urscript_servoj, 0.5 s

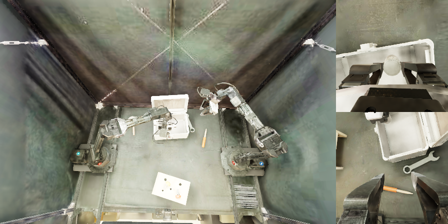R joints -64 -6 6 38 85 -56, 252 -197 291, -18 58 -80, 96 -8 -28, 43. L joints 27 30 -19 -9 85 122, 188 29 118, -19 3 -98, 8 100 2, 32. Camera -175 8 1137, 44 0 -90, 2 -100 1
servoj([-1.1253, -0.1125, 0.1080, 0.6566, 1.4755, -0.9811]) # right
rq_move(55) # right
servoj([0.4663, 0.5291, -0.3375, -0.1640, 1.4783, 2.1303]) # left
rq_move(104) # left

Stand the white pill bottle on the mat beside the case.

rq_move(51) # right
servoj([0.4095, 0.1850, -0.0817, -0.1726, 1.3964, 2.1117]) # left
rq_move(185) # left
